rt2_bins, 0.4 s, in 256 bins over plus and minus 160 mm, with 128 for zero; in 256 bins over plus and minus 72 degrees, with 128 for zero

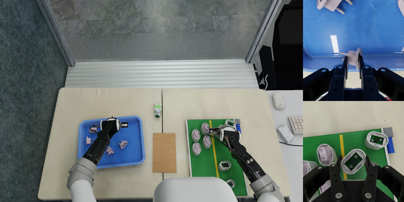R 498 -291 95, 50 -7 -86, -13 -99 0, 50. L 549 238 58, 40 1 -91, -5 100 -1, 20. Camera 4 50 1266, 50 0 -87, -2 -100 -1

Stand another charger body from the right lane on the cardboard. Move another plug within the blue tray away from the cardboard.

0 122 183 182 128 128 163 194 90 158 146 137 130 81 242
